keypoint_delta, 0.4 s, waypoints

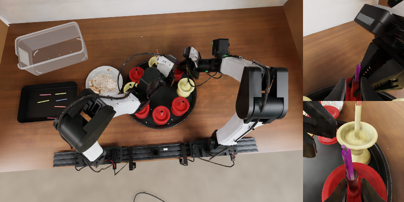R 120 707 383, -86 45 22, 26 4 96, 17. L 86 653 363, 63 23 74, 77 -4 -64, 14. Camera 812, -1 96 29, 100 1 0

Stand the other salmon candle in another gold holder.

R502496499496498491502498513 L458471475470510524471520508
